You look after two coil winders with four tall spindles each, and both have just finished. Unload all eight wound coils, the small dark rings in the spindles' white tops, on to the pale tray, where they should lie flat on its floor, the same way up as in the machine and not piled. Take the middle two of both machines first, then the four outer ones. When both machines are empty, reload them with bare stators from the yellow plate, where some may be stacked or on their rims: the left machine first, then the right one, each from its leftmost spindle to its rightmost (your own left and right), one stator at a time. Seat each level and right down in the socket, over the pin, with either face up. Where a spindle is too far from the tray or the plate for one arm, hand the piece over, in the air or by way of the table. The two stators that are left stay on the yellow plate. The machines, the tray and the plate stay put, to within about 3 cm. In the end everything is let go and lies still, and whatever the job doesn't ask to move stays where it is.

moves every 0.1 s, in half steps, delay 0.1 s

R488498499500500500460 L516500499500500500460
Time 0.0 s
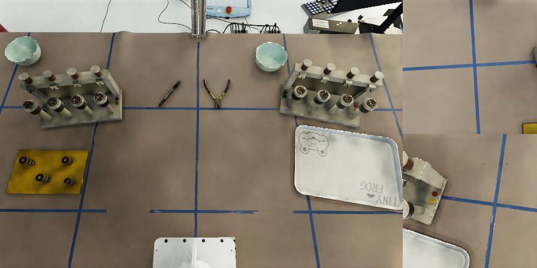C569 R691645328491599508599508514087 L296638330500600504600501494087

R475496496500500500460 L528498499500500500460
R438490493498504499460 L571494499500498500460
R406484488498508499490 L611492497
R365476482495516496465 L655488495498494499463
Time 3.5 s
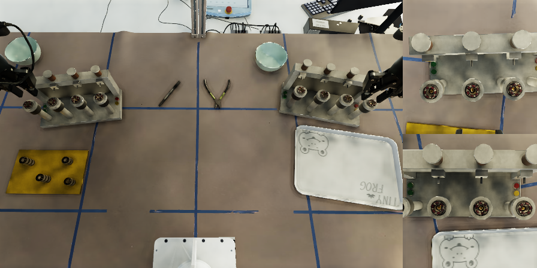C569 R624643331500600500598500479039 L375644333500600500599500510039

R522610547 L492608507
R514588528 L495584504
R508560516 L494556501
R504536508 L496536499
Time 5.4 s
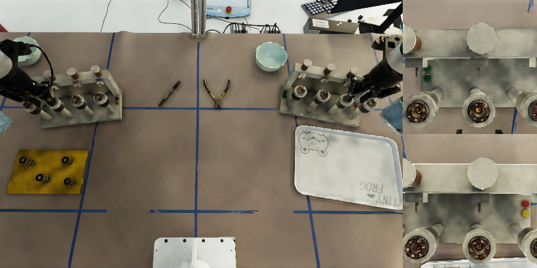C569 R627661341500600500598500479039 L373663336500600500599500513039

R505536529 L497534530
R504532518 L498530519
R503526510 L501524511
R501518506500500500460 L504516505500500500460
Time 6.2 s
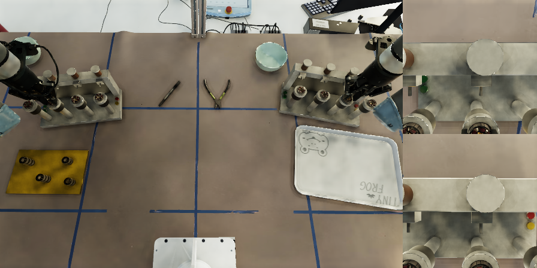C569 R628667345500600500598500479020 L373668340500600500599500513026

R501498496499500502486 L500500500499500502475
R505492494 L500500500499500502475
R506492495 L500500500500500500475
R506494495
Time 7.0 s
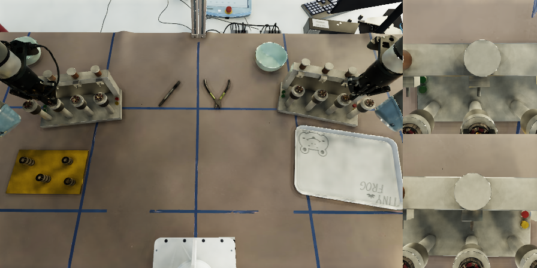C569 R629666345500600500598500479000 L373668341500600500599500512024

hold
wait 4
R500498500501500498539
R500498500501498498539 L500496500
R500490500501500498539 L500492500
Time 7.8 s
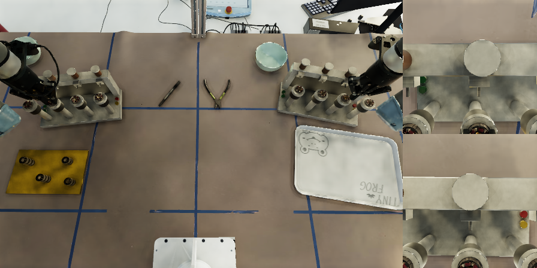C569 R629666345500600500598500479000 L373668341500600500599500512024

R500484500501500498539 L500488500
R500466497500500500527 L500478500
R500450497500500500512 L500468500
R496446482 L502452497
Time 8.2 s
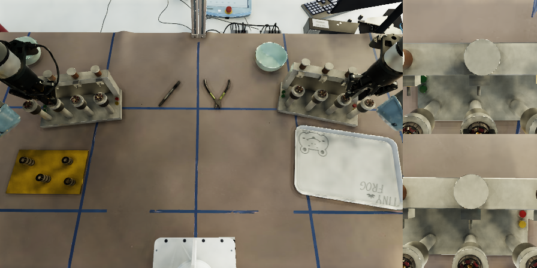C569 R629664344500600500598500479039 L373667340500600500599500512024

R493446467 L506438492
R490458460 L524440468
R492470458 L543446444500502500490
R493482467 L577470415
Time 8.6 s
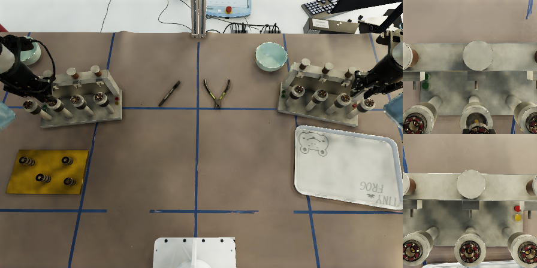C569 R629657341500600500598500479039 L374661339500600500599500512024

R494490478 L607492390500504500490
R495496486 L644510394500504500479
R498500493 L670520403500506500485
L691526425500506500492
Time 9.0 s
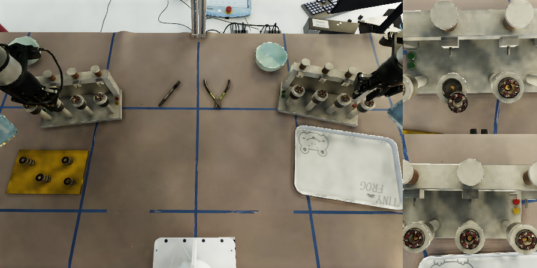C569 R628656338500600500598500479039 L386660328500600500599500511005

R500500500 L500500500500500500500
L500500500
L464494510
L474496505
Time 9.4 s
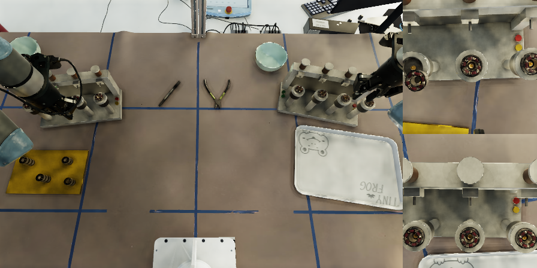C569 R628656338500600500598500479039 L396661324500600500600500510000

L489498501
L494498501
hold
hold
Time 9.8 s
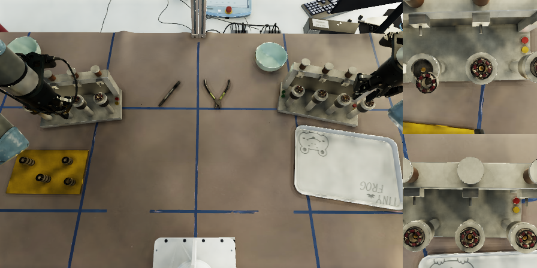C569 R628656338500600500598500479039 L394661324500600500599500511000

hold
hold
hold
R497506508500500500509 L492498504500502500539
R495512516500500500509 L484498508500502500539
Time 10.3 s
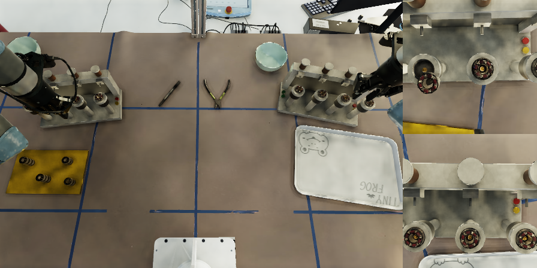C569 R628656338500600500598500479039 L393661324500600500599500511000

R489530531500502500508 L457496517500500500539
R483544545500502500509 L431496528500498500539
R483554542 L417496532500498500527
R486558537 L410496535500498500513
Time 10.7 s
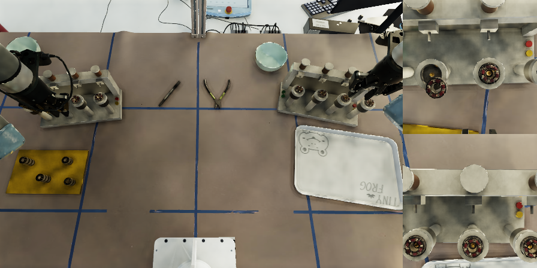C569 R627658342500600500598500479048 L389660326500600500599500511032

R491554526 L421496530
R493548515 L433498525
R494538508 L455500516
R496528502 L470500510
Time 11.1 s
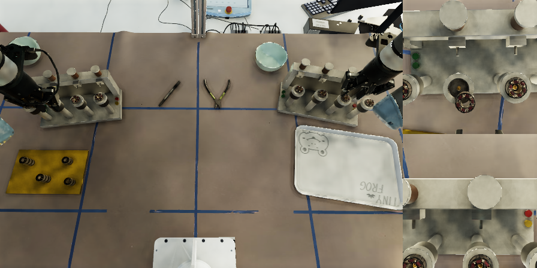C569 R626664345500600500598500478048 L380659330500600500599500511039

R497518500 L484502505
R497510500 L490502503
R498506499500500500460 L494502501
R498504499500500500460 L496502499
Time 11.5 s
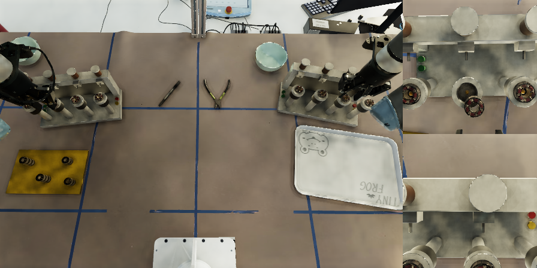C569 R626667346500600500598500478048 L378659331500600500599500511039

R498502499500500500460 L497502500
hold
R500500500500500500464
R498500499500500500475
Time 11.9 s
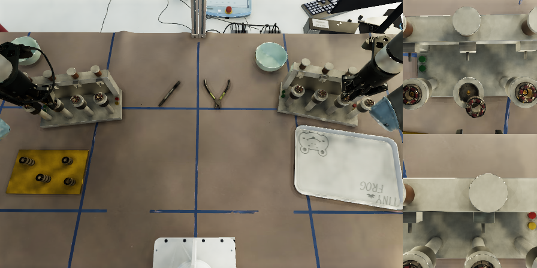C569 R626667346500600500598500478024 L377660331500600500599500511039

R502494497500500500476
R502494497500500500476
R502494497
R502496497
R501496498
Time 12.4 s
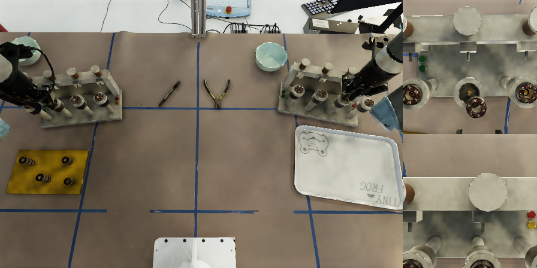C569 R626667345500600500598500478024 L377660331500600500599500511039

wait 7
R500496500 L497508510
R500496500 L496514522
R500490500 L492528534
R500486500 L490538543500498500500
R500474500 L490542536
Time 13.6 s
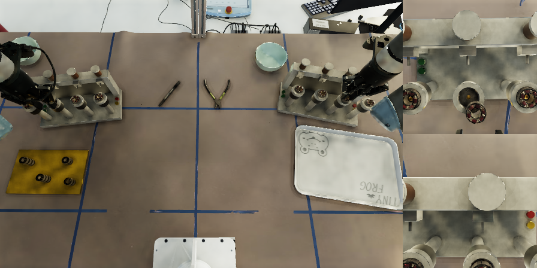C569 R626666345500600500598500478024 L377661333500600500599500511039

R500464500 L494542528
R498456486 L495536516
R495450471 L498530509
R485470428 L499520504
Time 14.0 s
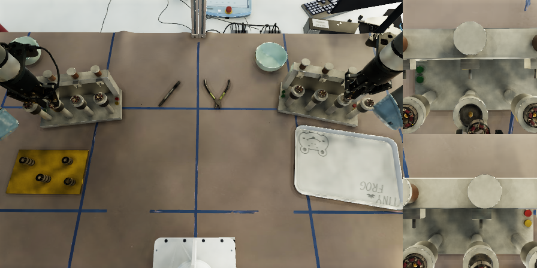C569 R626663345500600500598500478024 L376666336500600500599500512039

R479494389500498500490 L499512502
R470530351 L500508500500500500461
R464562326500496500490 L500504500500500500461
R464598326500494500490 L500504500500500500461
